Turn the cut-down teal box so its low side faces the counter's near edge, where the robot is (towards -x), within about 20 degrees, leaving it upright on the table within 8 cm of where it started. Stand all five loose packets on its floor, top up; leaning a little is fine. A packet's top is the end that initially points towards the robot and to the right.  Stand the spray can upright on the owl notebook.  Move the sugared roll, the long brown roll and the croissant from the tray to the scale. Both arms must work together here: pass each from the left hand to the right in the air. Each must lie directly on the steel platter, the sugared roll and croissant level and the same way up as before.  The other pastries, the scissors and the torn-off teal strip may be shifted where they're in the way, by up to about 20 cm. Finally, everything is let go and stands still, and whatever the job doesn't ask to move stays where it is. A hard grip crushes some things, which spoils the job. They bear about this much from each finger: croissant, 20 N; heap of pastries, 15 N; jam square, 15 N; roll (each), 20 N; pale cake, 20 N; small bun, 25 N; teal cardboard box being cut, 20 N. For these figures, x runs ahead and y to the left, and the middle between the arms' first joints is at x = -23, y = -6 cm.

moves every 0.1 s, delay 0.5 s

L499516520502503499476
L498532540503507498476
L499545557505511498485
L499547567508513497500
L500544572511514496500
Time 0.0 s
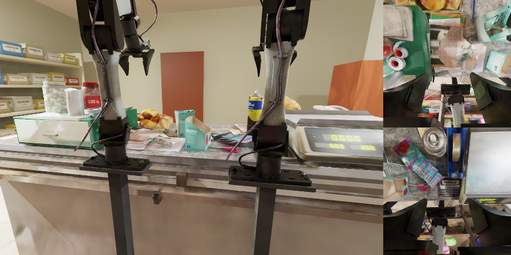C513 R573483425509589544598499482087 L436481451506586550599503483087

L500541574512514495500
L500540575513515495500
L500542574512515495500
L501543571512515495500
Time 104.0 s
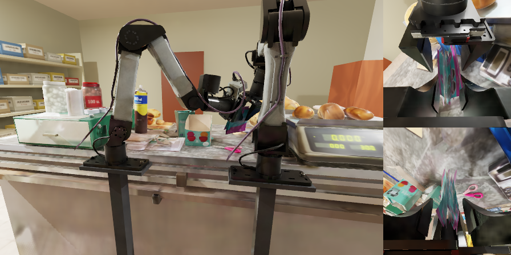C513 R552526436485593533546536419062 L548523433584513552545537419031

R500499500500500500460
R500499500500500500460
R499499501501500500470
R499499501501500500470
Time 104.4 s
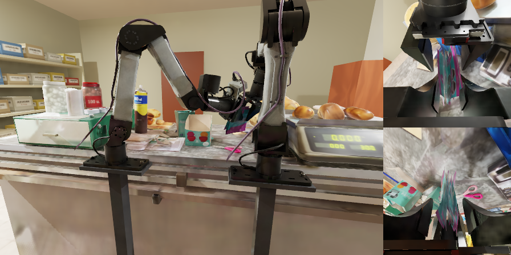C513 R552527436486593533546535418062 L548523433584513552545537419031

R499499501501500500470
hold
hold
hold
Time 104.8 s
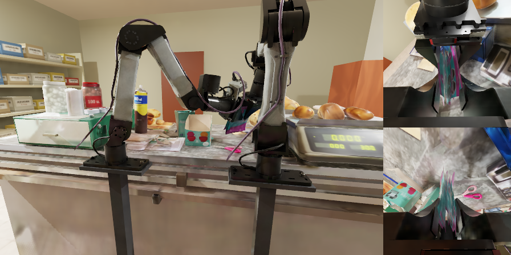C513 R552527436487594532546535418031 L548523433584513552545537419031

hold
L501500500500500500530
L501500500500500500530
L501500499500500500527
L500502499
R501499498 L500503500
R501499498 L500503500
R501499498 L500503500
R501499498 L500503500
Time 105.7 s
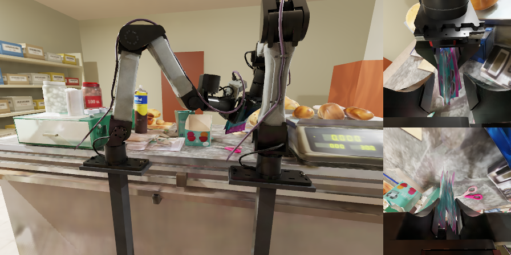C513 R552527437487594533546535418031 L548523433584512553545537419059

R501499498 L500503500
R501499498 L489499493
R500499498 L478496487
R500499499 L466492482
L462491480
R496492504 L455483491492497505500
R492485510 L448478503486494508500
R489478519502498498490 L443471514479492511500
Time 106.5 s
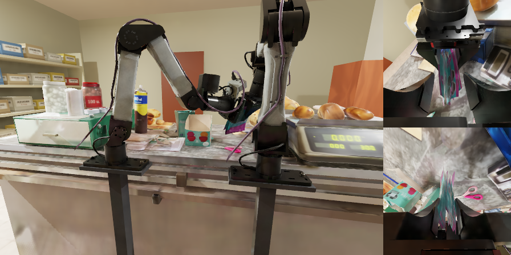C513 R552527437487594533546535418031 L548522433584511553546537419060

R486472528504497495490 L440473522474492513500
R488479535507492486490 L440484525472494515500
R491489538510489479490 L436499523471497516500
R496496539513486473490 L433515522472500516500
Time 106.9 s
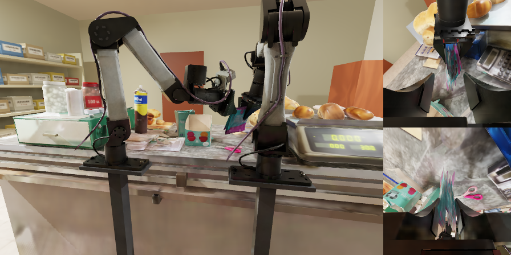C513 R552527437487594533546535418031 L536511427585508552546535419060

R501495546517485469490 L433518521473502514500
R505492552521483467490 L435513519475504511500
R505491556523482466490 L438505518478506508500
R505493557525482466490 L442502519480508507500
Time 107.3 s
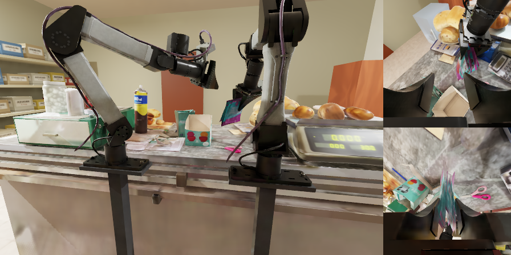C513 R548518443490591539551539423031 L519491437579512559555526421060

R503496556525482466490 L443505520480509506500
R500500556527481468490 L444505519479509505500
R496498559531480470490 L444503519480509503500
R491500561535479475490 L467506505483509501500
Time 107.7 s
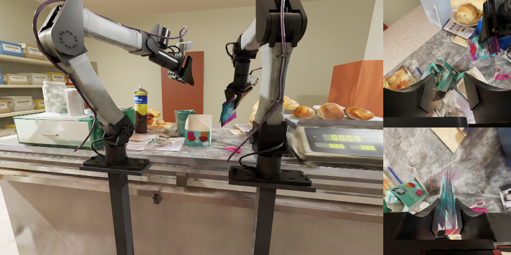C513 R544517452506586551573531440031 L491488452570533563562515423060

R486499563538479479490 L489512491486509499500
R481498563541478484490 L506516480488509498500
R475495563544475488490 L508512484490507498500
R469491561546473490490 L506509489492505498500
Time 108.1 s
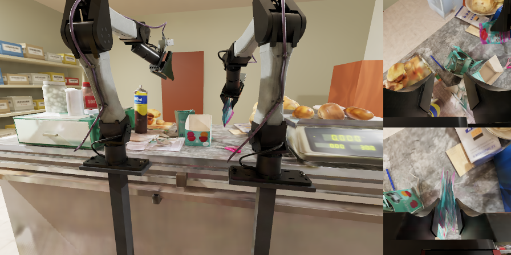C513 R543518461514573567589520459031 L471484465567543561564511424060

R467490558547471491490 L505508491492504498500
R472494544539477493490 L504507494493502498500
R481496529530483494490 L503507496495501499500
R489498514520489495490 L502505497496500499500
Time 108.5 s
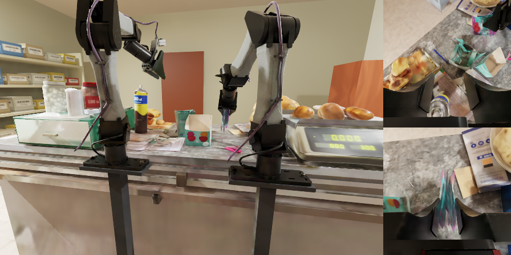C513 R540529474510551586598508484031 L461483469567549555560506421060

R493501508514493496490 L501502499
R496500505510495497490
R497499504508497498490
R498498504507497498490
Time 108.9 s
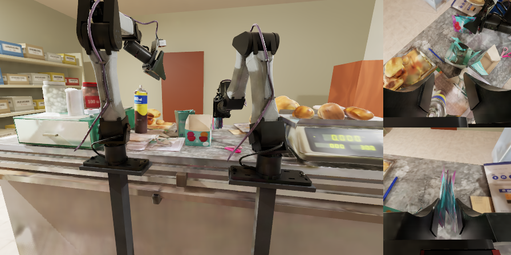C513 R533534488491521597600504508031 L462484467570551551558502418060

R499498504506498498490
R499498504506498498490
R499498504506498498490
R499497503505498498490
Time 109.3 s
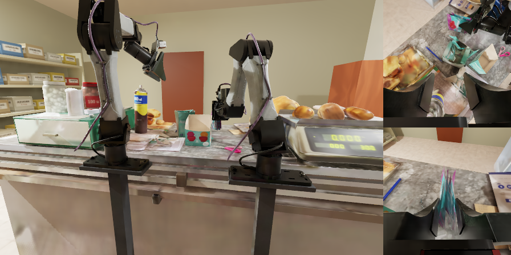C513 R531536490486512598599502514031 L462485466570552549558499418060

R500496503504499498490
R500496502
R500496501
R500496501
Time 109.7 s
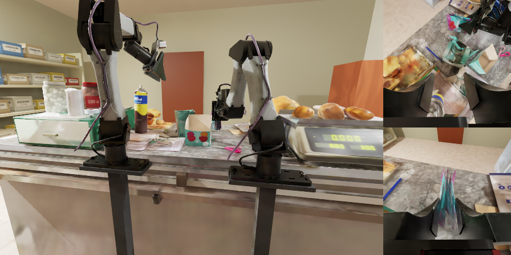C513 R530536490485511598599501515031 L462485466570552549557499418060

R500496501
R500496501
R500496501501500501514
R500497501501500501509
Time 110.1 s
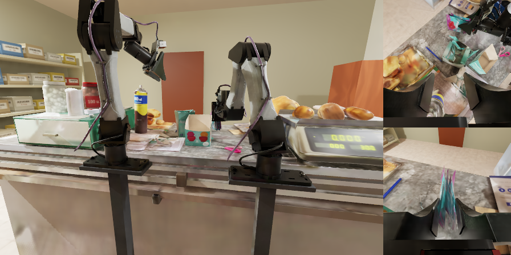C513 R530536491484508598599499517031 L462485466570552549558499418060

R500497501501500501507
hold
R500504500
R500505500
R500504500
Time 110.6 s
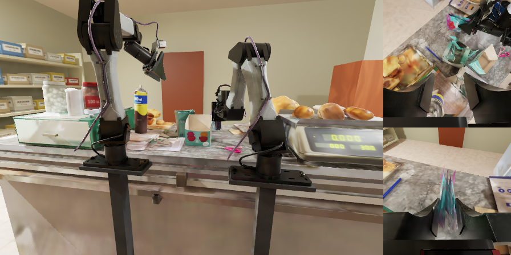C513 R530535491484507598599499517036 L462485466570552549558499418060

R500509500
R500514500
R500519500
R500520500
R500517500
R500513500
R500512500
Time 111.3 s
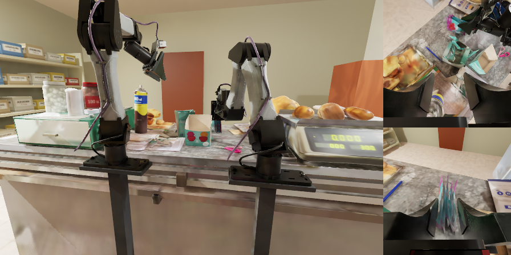C513 R530534491484505599599499516039 L462485466570552549558499418060

R499513500
R499508500
R499504500
hold
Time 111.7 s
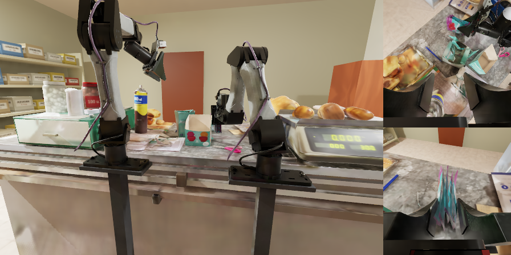C513 R531541491484509598599499516039 L462485466570552549558499418060

hold
hold
hold
hold
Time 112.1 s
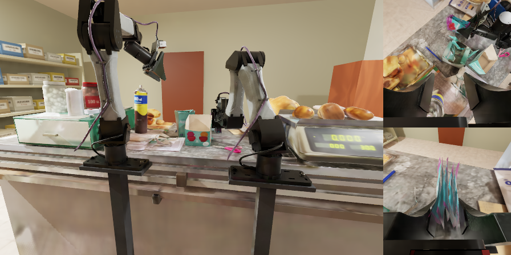C513 R531545491484509598599499516039 L462485466570552549558499418060

hold
hold
hold
hold
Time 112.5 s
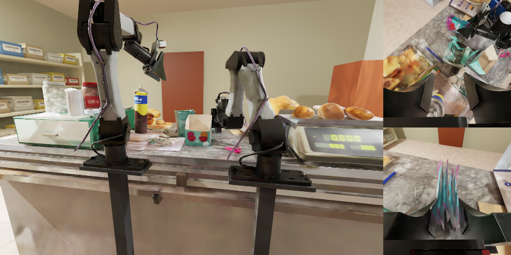C513 R531544491484507598599499516039 L462485466570551549558499418060

hold
hold
R499501499500500500461
R499501499500500500461
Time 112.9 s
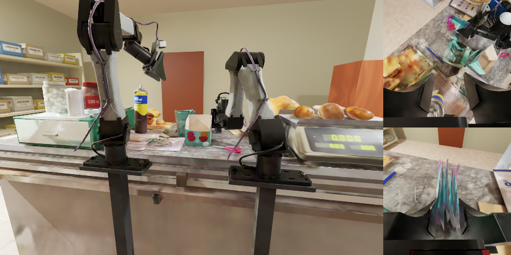C513 R531545491484507598599499516039 L462485466570551549558499418060

R500500500500500500469
R500501500499500500469
R500501500499500500469
hold
hold
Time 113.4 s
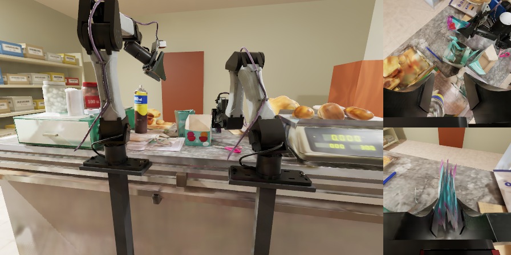C513 R531545491484507598599499516032 L462485466570551549558499418060

R501481497
R501463495
R508445483495497493490
R515428472493493487490
R524425461490489479490
R530436452485486473490
R528460443479483468490
R522474440474480466490
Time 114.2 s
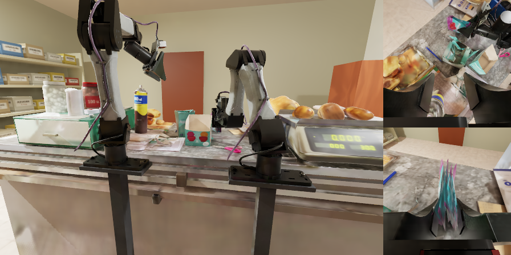C513 R531543490483510598599499517032 L462485466570551549558499418060

R510479437475477466490
R501480433476475466490
R489485427478472467490
R482489425480471467490
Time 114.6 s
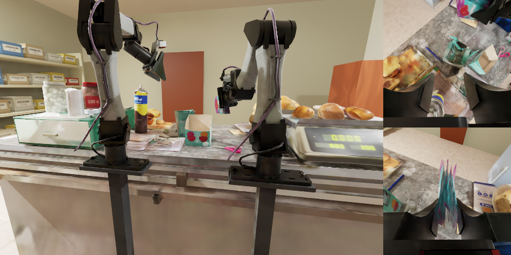C513 R537518482479515597597488522032 L462485466570551549558499418060

R475492423482470468490
R471492422483469469490
R475490423485471468490
R481488425486473467490
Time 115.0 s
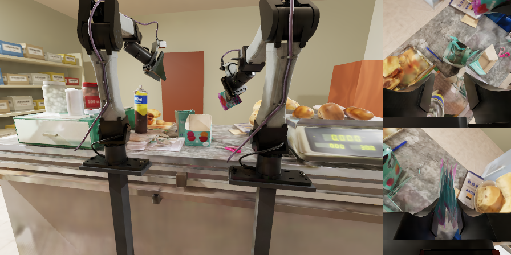C513 R543508465472546584582466546032 L462485466570551549558499418060

R477492434487477468490
R473496444488482470490
R472502465490491475490
R474508485492500479490
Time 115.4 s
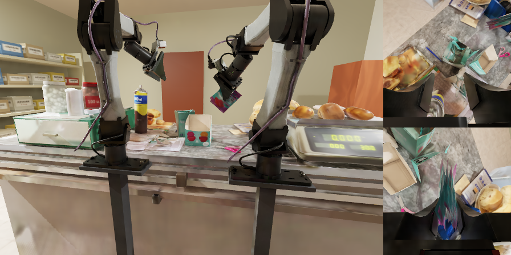C513 R533506446464568564553459574032 L462485466570551549558499418060

R476510499494508483490
R474507503497510486490
R487498502500509490490
R502493500502507493490
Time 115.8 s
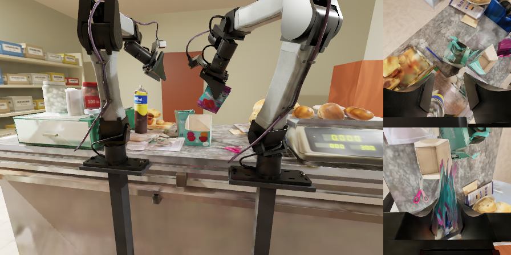C513 R517503428467584544518460590032 L462485466570551549558499418060

R514489498503506495490
R515488498503505495490
R515488498502504496490
R514488497502503495490
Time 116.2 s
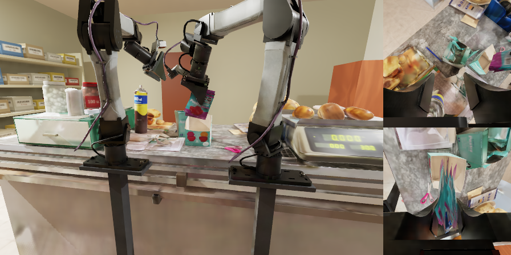C513 R503510427479591535511466594032 L462485466570551549558499418060

R512490497502502496490
R509493497501501497490
R507495498
R503495498
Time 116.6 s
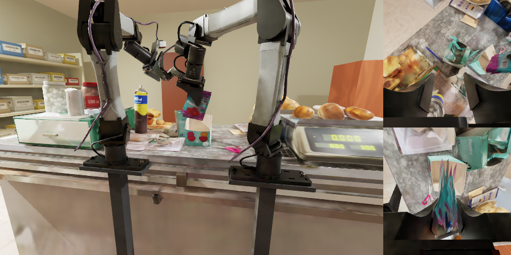C513 R502510428482592536513466593032 L462485466570551549558499418060

R500495499
R499497500
hold
hold
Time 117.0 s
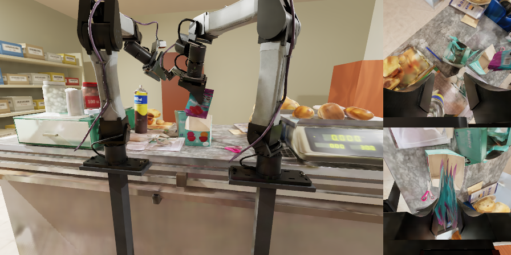C513 R505509427487592537514465593032 L462485466570551549558499418060

hold
hold
hold
hold
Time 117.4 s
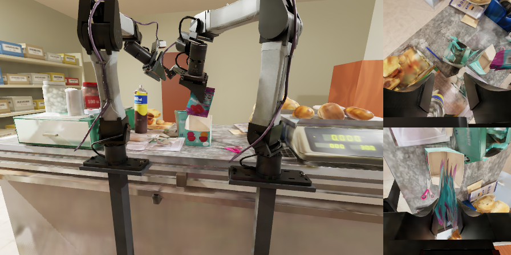C513 R505507427487592538514464592032 L462485466570551549558499418060

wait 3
R500510503497499501490
R500520504493499501490
R501528505491500500490
R500536505488499499490
R499539503488498496490
R499537501488499494490
R496533500489500490490
R494531500489501486490
R494530500489502486490
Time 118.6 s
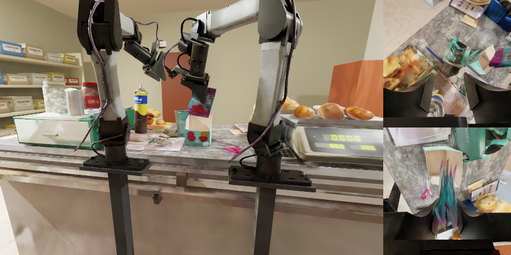C513 R507509428487592536517466593032 L462485466570551549558499418060

R496527498491503487490
R502527496491503489490
R506531494491503490490
R505532494491502492490
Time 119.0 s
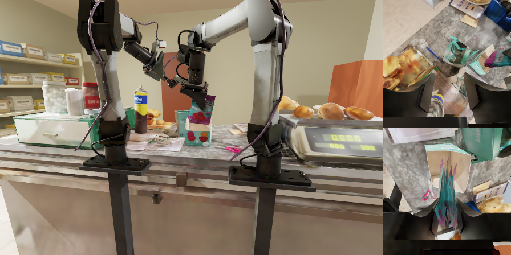C513 R507517430493596528516473595032 L462485466570551549558499418060

R505533494491502493490
R505536494491502494490
R505540494490502494490
R505534493491502495490
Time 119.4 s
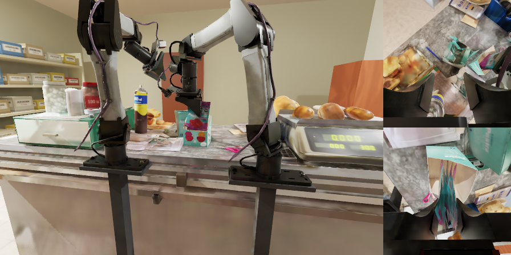C513 R503524432500597522515478596032 L462485466570551549558499418060

R505526492492501496490
R505519492493501497490
R506517491494501497490
R506517490493501497490
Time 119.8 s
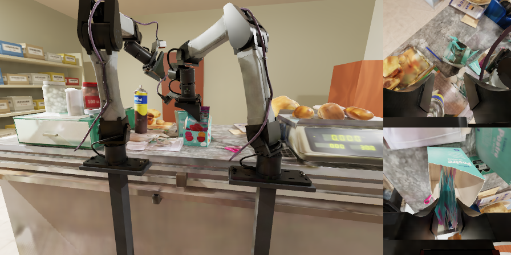C513 R503529432504598518514481597032 L462485466570551549558499418060

R506517490493501497490
R505515492494501497490
R504511494495501498490
R502505495497501499490
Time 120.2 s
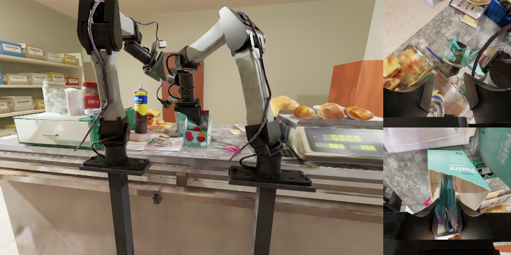C513 R503532433505598517514483597032 L462485466570551549558499418060

R502503496
R502503496
R502503496
R502503496
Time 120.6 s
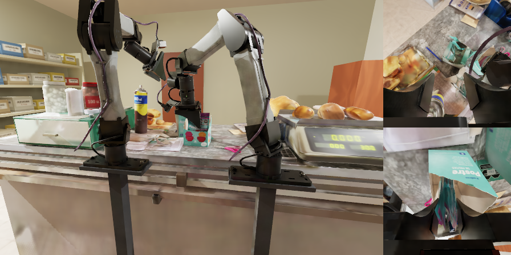C513 R504536432507599514514485598032 L462485466570551549558499418060

R502503496
R501503496
R501503496
R501503497
R502503497
R501502496
R501502497498501500518
R501502497498500499518
R501503497498500499516
R500497501
R500496501
R500496501
R500496501
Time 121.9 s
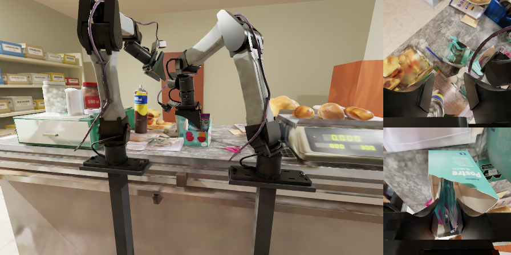C513 R504536432507599514515486598032 L462485466570551549558499418060

R500496501
R500496501
R499485500
R498474498
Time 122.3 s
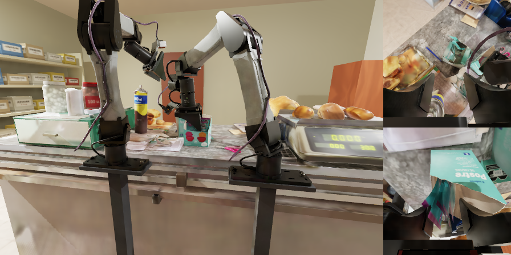C513 R504537430508599511516488598048 L462485466570551549558499418060

R497464498
R495458500503500502500
R498454496506500505500
R501451492508500508500
R510446486515500517500
R516440483522500526500
R513455487519500523500
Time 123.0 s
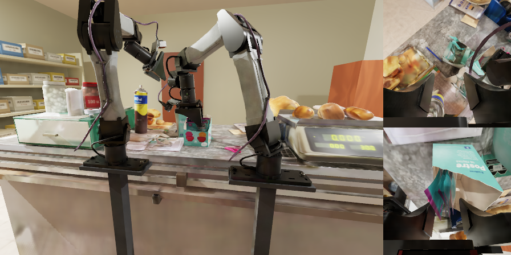C513 R505532430509599509515490598048 L462485466570551549558499418060

R501472501515500517500
R489490513509498510500
R487500515505498506500
R489499513505498505500
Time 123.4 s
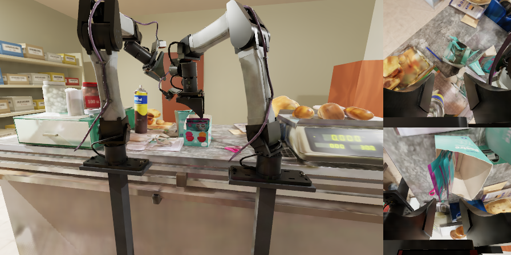C513 R507521426504599514516486598048 L462485466570551549558499418060

R490497513506498505500
R491496512506498505500
R493497510505499504500
R496497506504499502500
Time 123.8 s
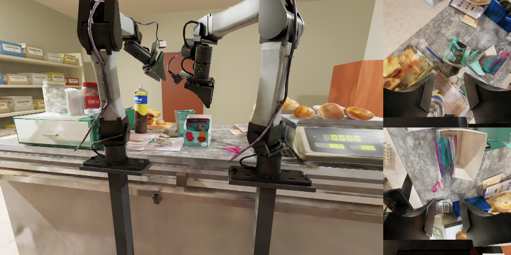C513 R512512420491597523521479595048 L462485466570551549558499418060

R498497503
R500497501
R501497499
R501498499
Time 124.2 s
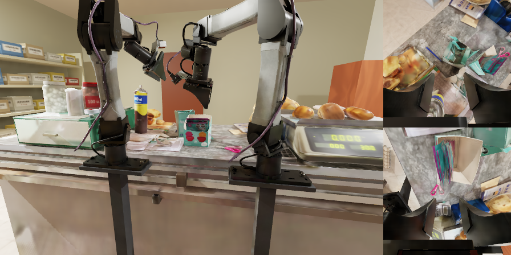C513 R510513423489596525520477595048 L462485466570551549558499418060

R501498499
R501498499
R501498499
R501498499
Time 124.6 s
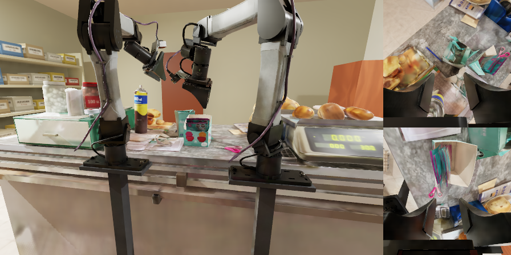C513 R509512424487595527520476595048 L462485466570551549558499418060

R501498499
R502499500
hold
hold
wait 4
